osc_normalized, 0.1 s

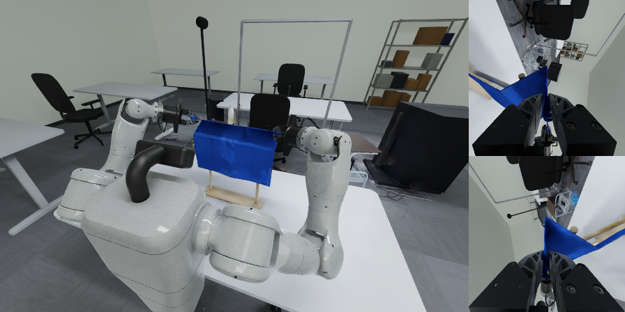R 488 -181 445, 66 70 -27, -42 4 -91, 9. L 525 182 441, 68 -65 -34, 42 -4 91, 9. Camera -225 -255 773, 80 27 -53, 32 -95 0

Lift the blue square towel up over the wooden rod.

[0.006, -0.003, -0.011, -0.001, 0.005, 0.000, 1.00, 0.002, -0.001, -0.010, 0.000, 0.000, 0.000, 1.00]
